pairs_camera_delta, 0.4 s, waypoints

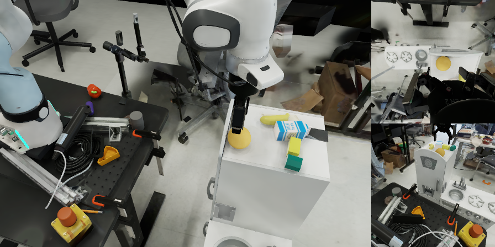R 140 -7 758, 2 70 71, 24 -70 68, 90. Camera 744, 0 -70 -72

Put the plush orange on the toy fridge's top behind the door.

position x=+12 y=+47 z=+58 rotation rx=+0.3 ry=-0.3 rz=+1.0
